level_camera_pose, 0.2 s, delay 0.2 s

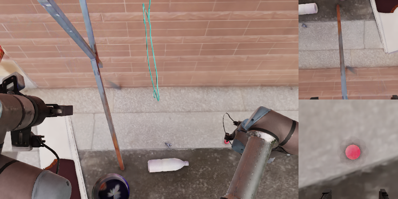R 571 1486 488, 0 100 -1, 95 0 -32, 60. L -286 593 296, 2 88 48, -100 1 2, 88. Camera 1631, 0 87 49, 100 0 0
R643871372500600499595500468060 L429648324502588548400501502088

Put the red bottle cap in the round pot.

R646889382500600499595500468060
